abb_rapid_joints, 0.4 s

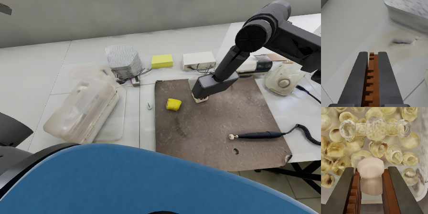R joints 16 91 -58 92 87 27, 431 -88 38, 7 6 -100, 52 -85 -2, 10. L joints -81 14 -109 -107 114 -6, 372 480 365, 65 0 -76, -40 -85 -33, 0. Base. Head 15 66. Camera 146 17 486, 39 15 -91, 24 -97 -6
T_ROB_R: MoveAbsJ [15.9,91.1,-57.5,92.3,87.5,27.1], vmax, fine, tool0;
T_ROB_R: g_MoveTo 9.9;
T_ROB_L: MoveAbsJ [-80.6,14.4,-109.4,-107.3,113.6,-6.1], vmax, fine, tool0;
T_ROB_L: g_MoveTo 0.0;
Set_base [0.0,0.0,0.0];
Set_head [14.5,65.9];

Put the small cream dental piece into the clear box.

T_ROB_R: MoveAbsJ [15.9,90.9,-57.8,92.4,87.2,27.2], vmax, fine, tool0;
T_ROB_R: g_MoveTo 24.9;
